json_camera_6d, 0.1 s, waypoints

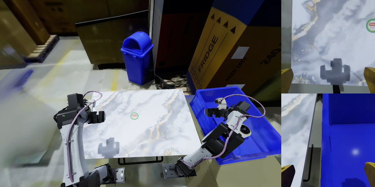R 537 122 827, -9 -9 99, 99 -10 9, 94. L -277 142 653, -3 23 97, 100 -7 5, 94. Camera 889, -1 -63 -78
{"right": {"position": [0.537, 0.122, 0.827], "rotation": [-0.096, -0.990, -0.099, 0.991, -0.105, 0.085], "gripper": 0.094}, "left": {"position": [-0.277, 0.142, 0.653], "rotation": [-0.083, -0.970, 0.227, 0.996, -0.074, 0.048], "gripper": 0.094}}

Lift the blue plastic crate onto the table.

{"right": {"position": [0.538, 0.123, 0.827], "rotation": [-0.100, -0.990, -0.095, 0.991, -0.108, 0.082], "gripper": 0.092}, "left": {"position": [-0.277, 0.142, 0.653], "rotation": [-0.083, -0.970, 0.227, 0.996, -0.074, 0.048], "gripper": 0.094}}
